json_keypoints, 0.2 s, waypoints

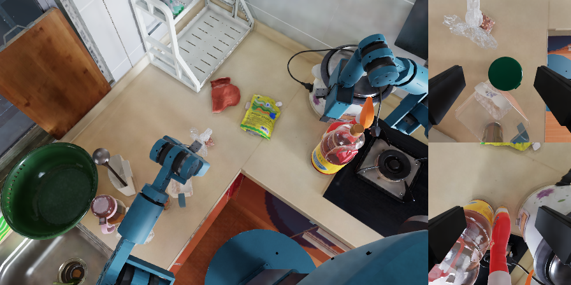R 394 -415 230, 1 -1 -100, 64 -77 1, 72. L 516 4 133, 10 -32 -94, -95 -30 1, 72. Camera 207 139 1074, 32 -22 -92, -56 -83 0
{"right": {"points": [391.9, -414.0, 349.8, 364.0, -379.4, 229.2, 423.2, -449.8, 230.4]}, "left": {"points": [504.2, 43.4, 246.2, 472.1, -9.5, 133.5, 559.7, 18.5, 133.0]}}

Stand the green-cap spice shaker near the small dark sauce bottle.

{"right": {"points": [390.5, -415.3, 347.9, 362.8, -380.7, 227.3, 421.9, -451.2, 228.6]}, "left": {"points": [499.3, 38.5, 211.0, 466.9, -14.0, 98.3, 554.9, 13.0, 97.9]}}
